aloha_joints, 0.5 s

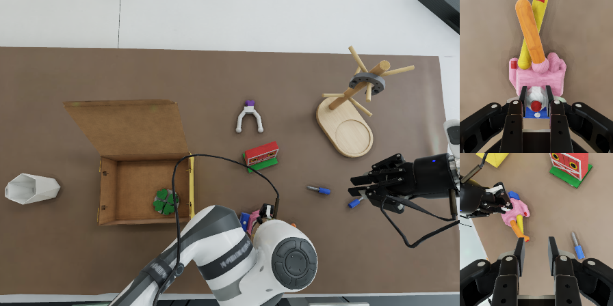R joints 30 -12 -31 -121 29 102 -59, 470 -289 241, -12 58 -81, 75 -48 -46, 28. L joints -48 17 -12 -108 5 125 43, 359 -101 61, 0 0 -100, -98 19 0, 27. Camera 462 0 751, 15 -2 -99, 1 -100 2
[-0.839, 0.298, -0.205, -1.879, 0.089, 2.180, 0.744, 0.31, 0.523, -0.206, -0.548, -2.110, 0.511, 1.781, -1.032, 0.32]

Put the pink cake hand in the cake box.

[-0.807, 0.143, -0.210, -1.895, 0.048, 2.042, 0.769, 0.00, 0.523, -0.206, -0.549, -2.110, 0.511, 1.781, -1.032, 0.32]
